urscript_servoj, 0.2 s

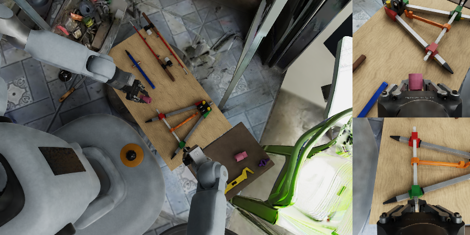R joints -25 44 -48 85 13 -18 -43, 388 -104 197, 0 48 -88, 100 0 0, 7. L joints 34 -29 47 -101 -43 28 7, 377 173 204, 29 -39 -87, -83 -56 -2, 29. Camera 279 -181 1424, 13 17 -98, 81 -58 0
servoj([-0.4439, 0.7637, -0.8392, 1.4767, 0.2340, -0.3076, -0.7478]) # right
rq_move(236) # right
servoj([0.5976, -0.5057, 0.8119, -1.7567, -0.7484, 0.4881, 0.1256]) # left
rq_move(183) # left

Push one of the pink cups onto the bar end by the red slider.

rq_move(255) # right
servoj([0.6504, -0.5345, 0.7501, -1.7808, -0.9085, 0.5509, -0.0278]) # left
rq_move(255) # left
